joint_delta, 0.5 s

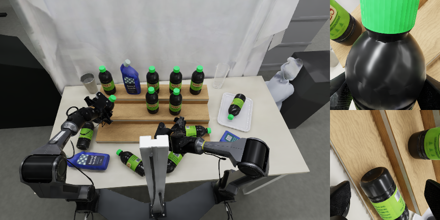R joints 59 86 -46 -52 48 27, 261 -99 166, 64 -3 -77, 70 -40 59, 87. L joints -3 84 -50 -29 17 72, 389 239 205, 68 -17 -71, -61 -66 -44, 65. Camera -159 -22 976, 56 -4 -83, -6 -100 0

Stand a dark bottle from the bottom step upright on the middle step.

R545494521585505250501 L462515542452236302473
